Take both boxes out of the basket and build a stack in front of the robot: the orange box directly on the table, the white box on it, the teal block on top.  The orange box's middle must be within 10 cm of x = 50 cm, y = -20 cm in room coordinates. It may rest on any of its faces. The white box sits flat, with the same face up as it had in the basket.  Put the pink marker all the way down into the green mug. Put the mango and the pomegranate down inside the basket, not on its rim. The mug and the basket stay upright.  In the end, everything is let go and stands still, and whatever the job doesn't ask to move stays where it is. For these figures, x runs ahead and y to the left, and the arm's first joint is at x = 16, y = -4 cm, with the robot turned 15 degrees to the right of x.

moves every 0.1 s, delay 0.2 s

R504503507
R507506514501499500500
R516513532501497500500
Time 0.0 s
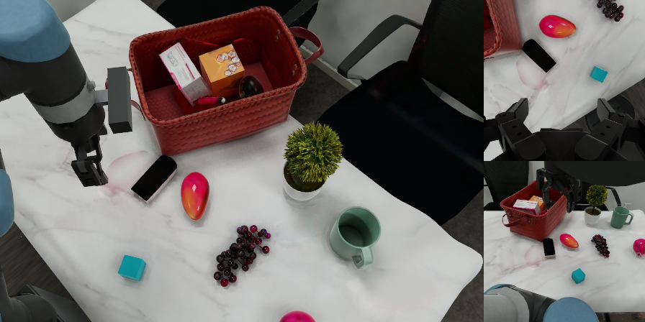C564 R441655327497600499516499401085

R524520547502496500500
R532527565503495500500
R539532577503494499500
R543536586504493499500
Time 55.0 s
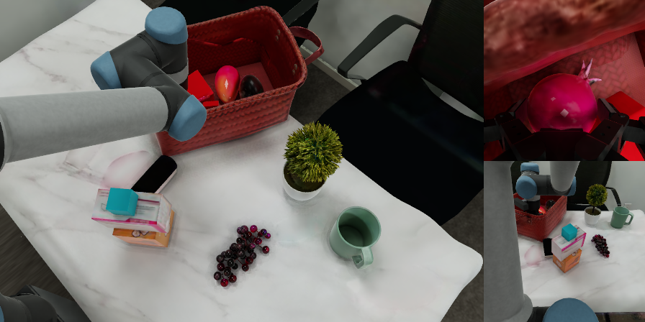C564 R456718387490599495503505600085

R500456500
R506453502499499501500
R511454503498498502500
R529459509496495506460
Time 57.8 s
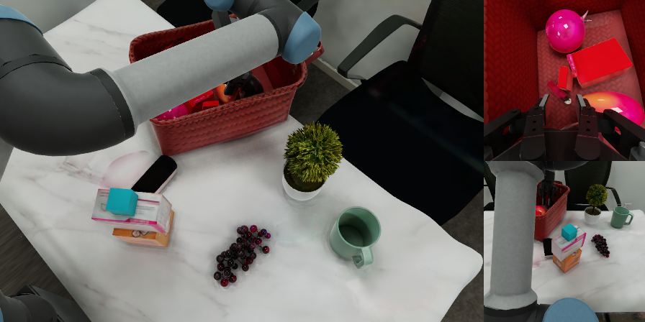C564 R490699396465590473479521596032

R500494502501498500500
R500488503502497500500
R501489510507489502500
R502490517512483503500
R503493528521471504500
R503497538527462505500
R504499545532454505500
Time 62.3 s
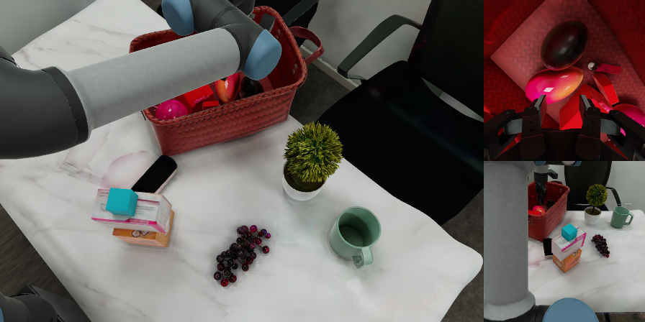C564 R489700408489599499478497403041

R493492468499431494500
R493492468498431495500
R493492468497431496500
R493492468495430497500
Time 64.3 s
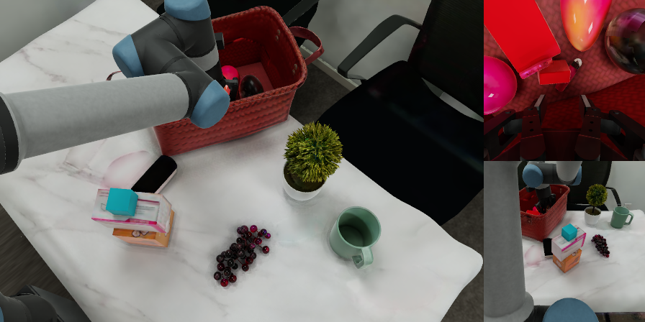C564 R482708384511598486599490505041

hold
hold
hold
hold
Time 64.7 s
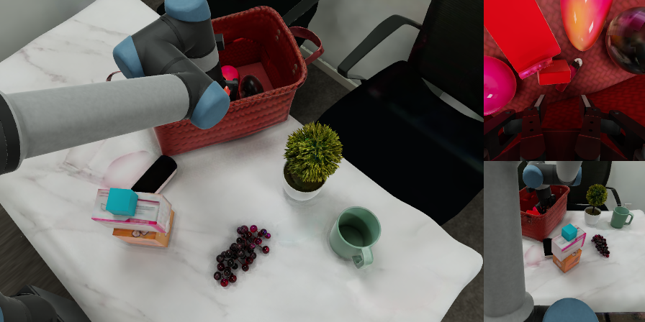C564 R483709383511598486599490505041

hold
R501507499
R502514498
R504524497
R505532495
R506534495
R506534494
R505530494
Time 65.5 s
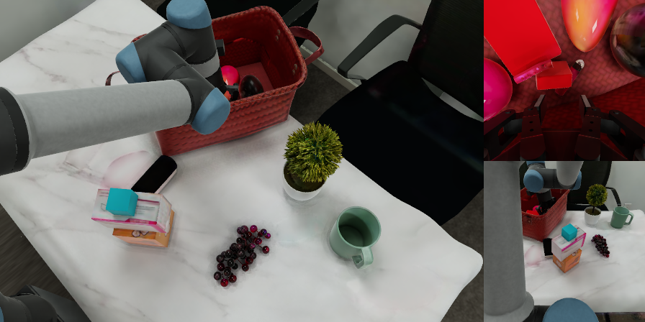C564 R483715383511598486599490506041

R505526495
R504519496
R503512497
R506507499500500499494
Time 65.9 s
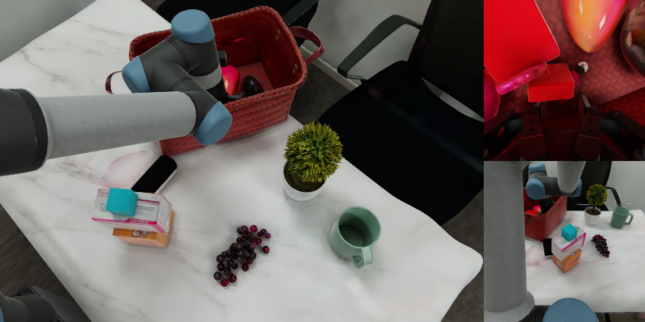C564 R484722382511598486599490506041

R509503500500500499494
R512501501500500499488
R515500502500500500488
R513499502500500500488
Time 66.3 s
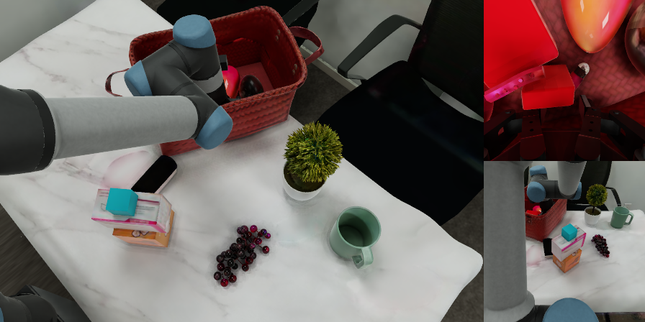C564 R485724382512598486599489506038

R500500500
R500500500500500500504
R498500499500500500506
R497498499500500500508
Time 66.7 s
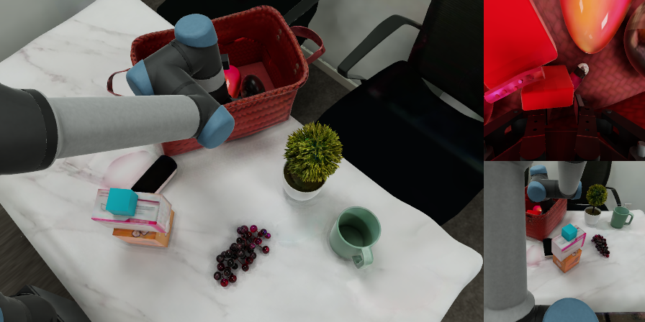C564 R485723382512598486599489506027

R498498499500500500510
R498498499
R499497499
R499497500
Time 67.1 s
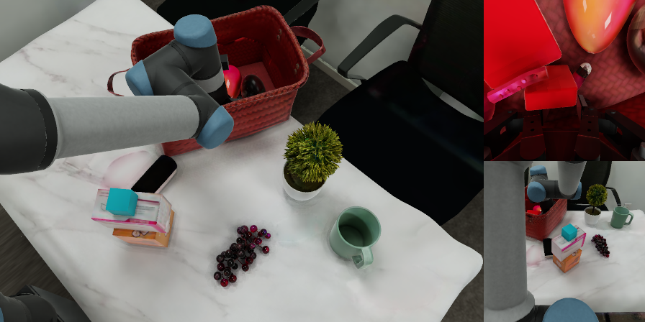C564 R485724382512598486599489507036

R499496500500500500490
R500495500500500500490
R500495500500500500490
R500495500
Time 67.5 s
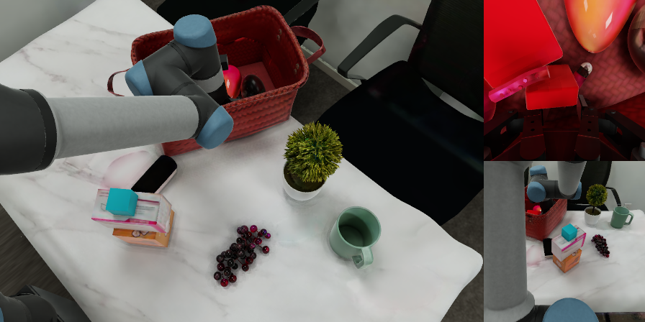C564 R485723382512598486599489507036

R500496500
R501496501
R501497501
R501498501
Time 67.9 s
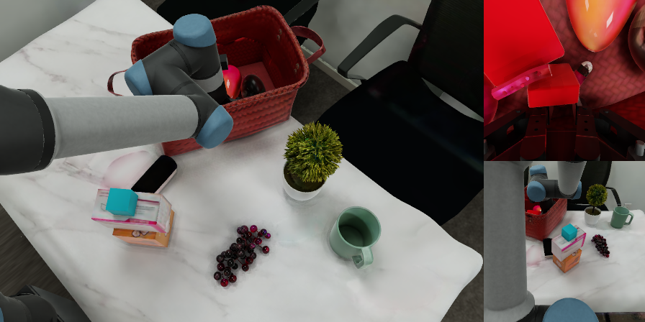C564 R484723382511598485599489507025

hold
hold
hold
hold
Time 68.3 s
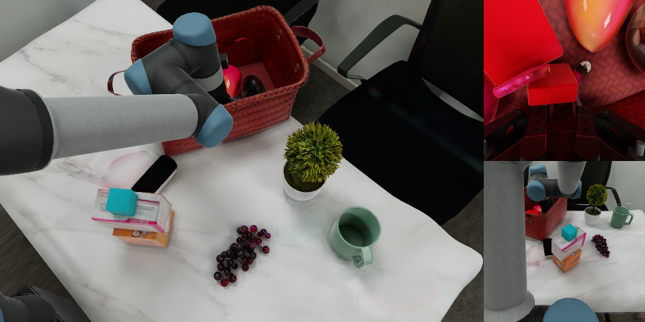C564 R485722382512598486599489507025

hold
R500501500500500500506
R501501501500500500506
R502502501500500500506
R502502501500500500505
R503502501
R503502501
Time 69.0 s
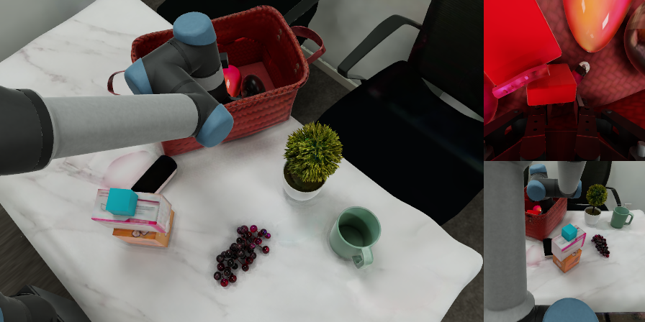C564 R485722382512598486599489507031

R504503500
R504503500
R504503499
R505503499
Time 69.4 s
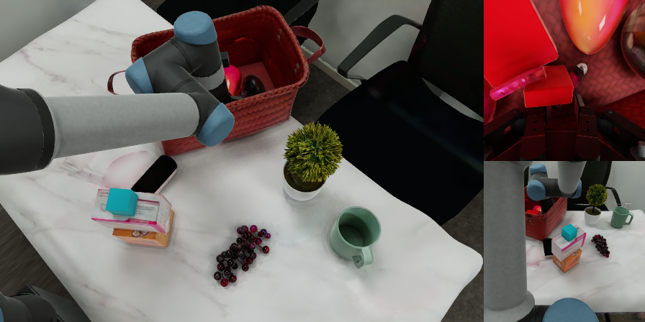C564 R486722383512598486599489507030

R505503498
R504503498
R504503498
R504503498
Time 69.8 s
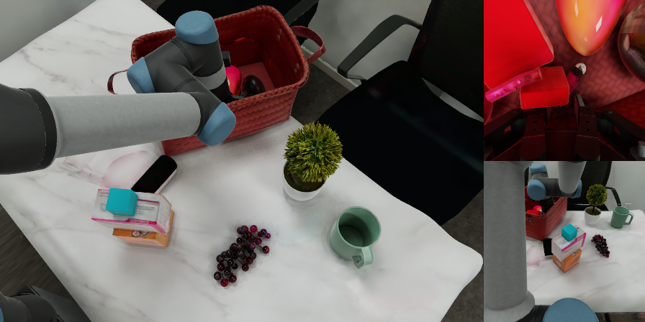C564 R486722383512598486599489507030

R505503498
R505504498
R505504498
R505504498
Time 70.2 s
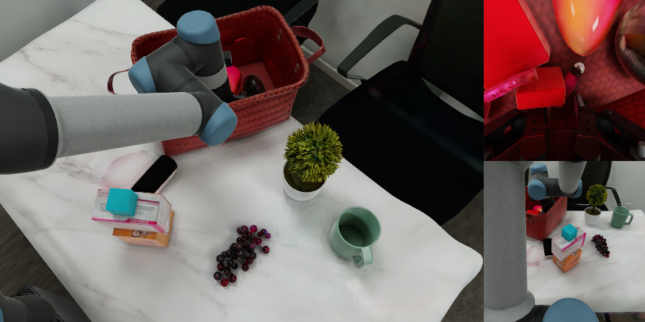C564 R487722383512598486599489507030

R505503497
R505503497
R504503497
R503504497500501501493
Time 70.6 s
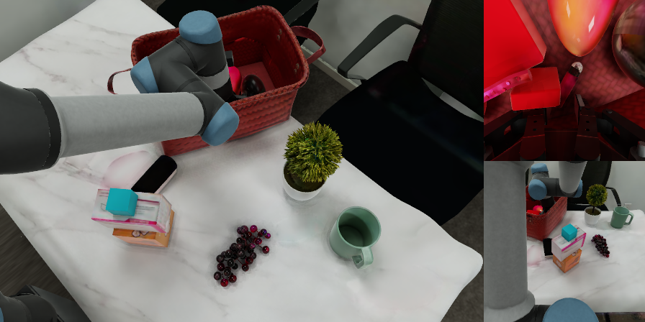C564 R488722383512598486599489507030

R502505498500501501493
R502505498500501501489
R501504498500500500489
R501503498500500500494
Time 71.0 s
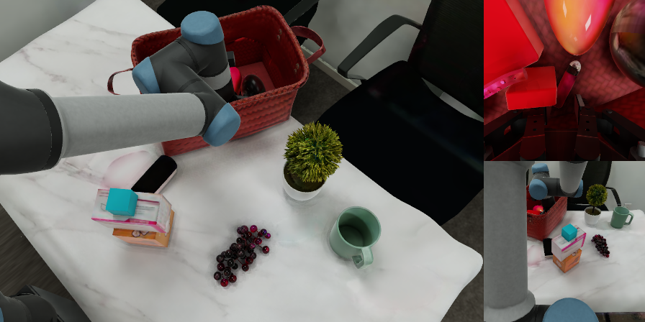C564 R489722383512598486599489506026

R501503499
R500503499
R500502499
hold
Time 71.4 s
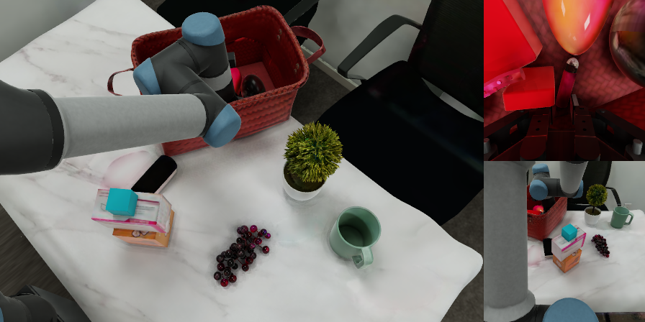C564 R489723383512598486599489506020

hold
hold
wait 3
R500500500499500500480
R500500500499500500480
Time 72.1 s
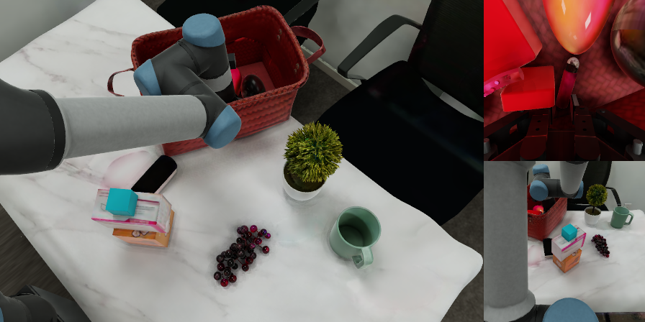C564 R489723383512598486599489506020

R500500500500500500480
hold
R500499501500500500487
R500499501500500500487
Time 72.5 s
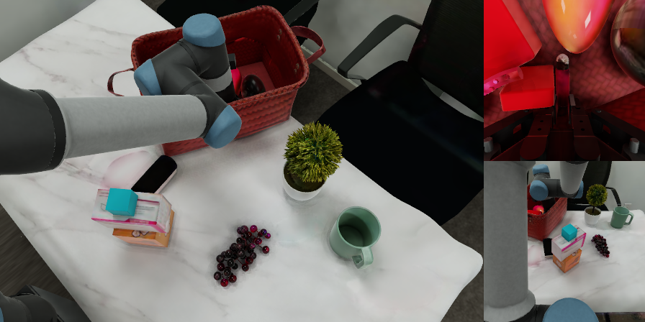C564 R489723383512598486599489506013

R500499501500500500487
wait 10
R500492500
R501484501
R502469502
R503457503
R503446503
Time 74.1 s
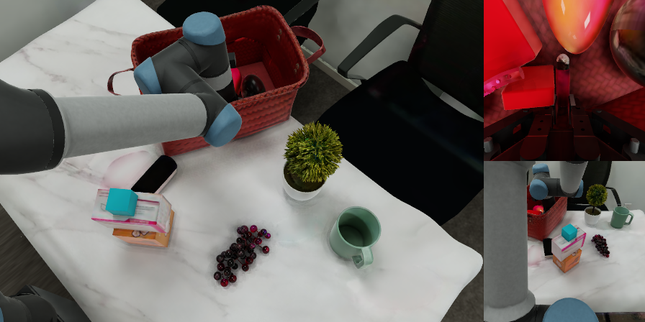C564 R489721383512598485599489506013

R504440503
R503426502
R502415502
R501403501
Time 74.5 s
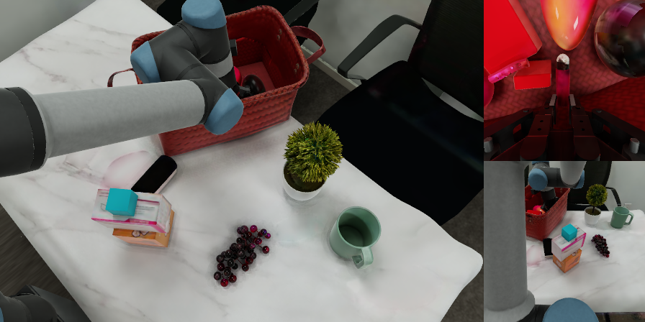C564 R490709384511598485599489506013

R501394500
R501389499
R501386498501499500490
R509394490502492499490
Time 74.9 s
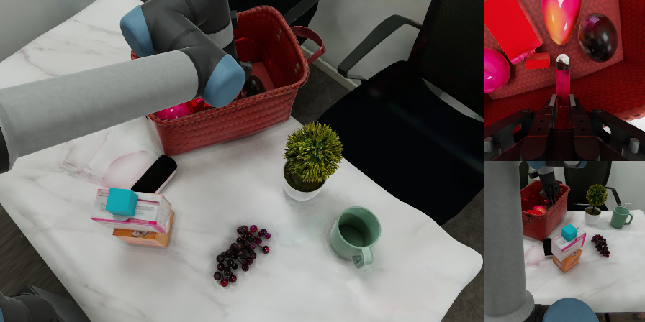C564 R491687384511598485599489506013

R516402482502485498490
R532425466503472496490
R545446453504461493490
R558466440504451490490
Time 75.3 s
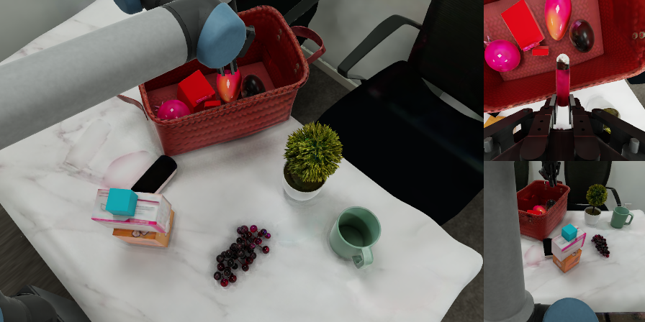C564 R493663382513598487598489514013

R566479432503444488490
R571487426501440485490
R574491423499438482490
R575493422497437479490
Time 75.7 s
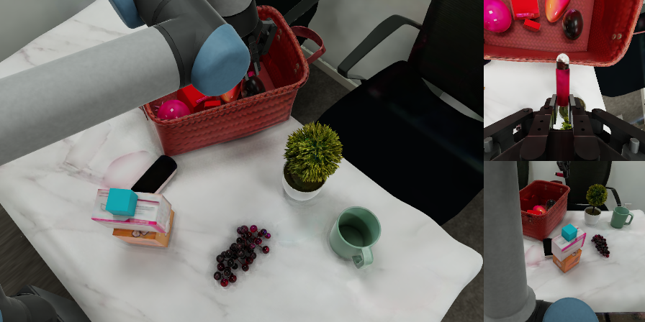C564 R507655368523597499583481552013

R576494421495437477490
R576495420492437474490
R577495418491438472490
R578494417488439469490
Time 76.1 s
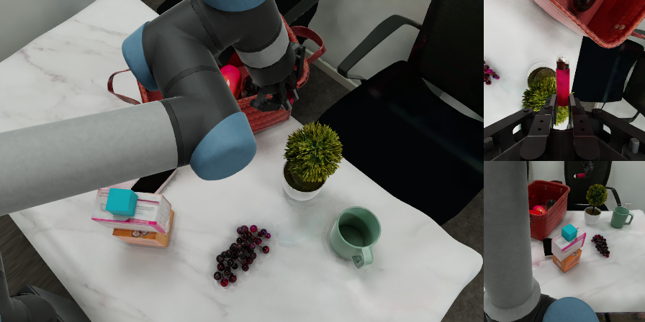C564 R524654351535593512544472585013

R578494417486440467490
R576496419485443466490
R573499421484446465490
R563518432485455469490
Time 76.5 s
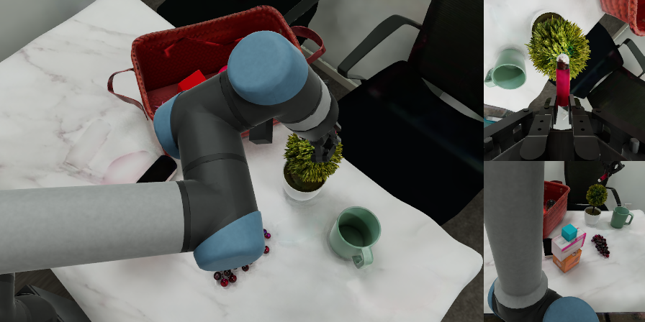C564 R542653333548584526491476597013

R553536442487463473490
R536558458490475480490
R523576472493484487490
R513579483496491492490
